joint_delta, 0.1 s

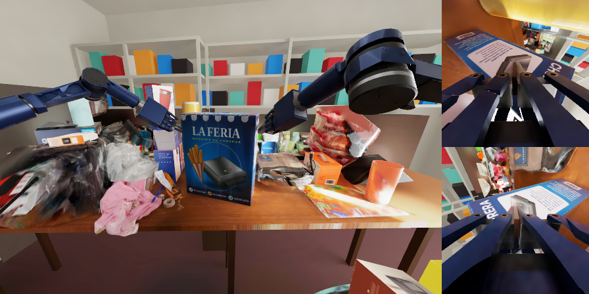R joints 53 33 -110 -94 -74 -7, 524 -161 311, 82 25 -51, -55 12 -83, 0. L joints -29 38 -56 43 -65 99, 643 160 292, 43 -68 -59, 61 -25 75, 0. Torso joints 0. Base. Camera 2 1 401, 96 -2 -28, -2 -100 -1

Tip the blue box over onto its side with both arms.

R495502496493500515500 B500500500
